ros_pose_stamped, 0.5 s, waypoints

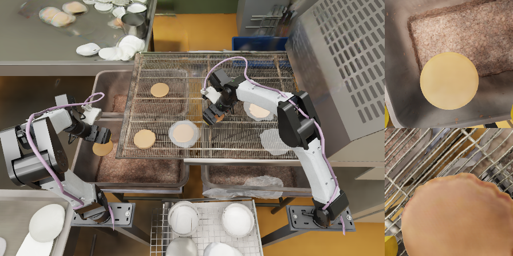R 425 -32 16, 21 24 -95, 74 -67 -1, 94. L 298 462 35, 30 -3 -95, -19 -98 -3, 94. Camera -160 38 845, 52 3 -85, 2 -100 -2
right_pose: {position: {x: 0.4253, y: -0.0325, z: 0.0160}, orientation: {x: -0.902, y: -0.401, z: -0.146, w: 0.068}}
right_gripper: {position: 0.0936}
left_pose: {position: {x: 0.2983, y: 0.4622, z: 0.0355}, orientation: {x: 0.984, y: -0.095, z: 0.154, w: 0.001}}
left_gripper: {position: 0.0935}

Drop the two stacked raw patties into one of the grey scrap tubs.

right_pose: {position: {x: 0.4261, y: -0.0332, z: 0.0135}, orientation: {x: -0.904, y: -0.397, z: -0.143, w: 0.064}}
right_gripper: {position: 0.0944}
left_pose: {position: {x: 0.3045, y: 0.4596, z: 0.0381}, orientation: {x: 0.981, y: -0.101, z: 0.165, w: 0.016}}
left_gripper: {position: 0.0943}
